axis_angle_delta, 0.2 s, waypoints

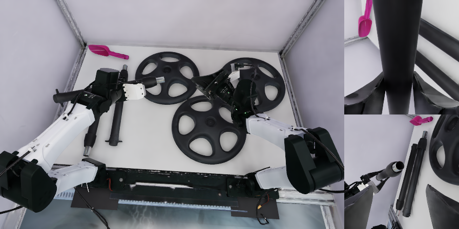R 353 -68 217, 71 70 -4, 26 -31 -91, 76. L 332 272 175, 73 -2 -68, -67 -20 -71, 37. Camera -107 9 825, 46 2 -89, 6 -100 0

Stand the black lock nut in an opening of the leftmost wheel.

right position: -0.2 2.3 3.7; rotation: 0.84 -0.27 0.48 9.6; gripper: 7.5
left position: 1.3 -2.2 5.0; rotation: -0.01 -0.88 -0.48 14.8; gripper: 0.0
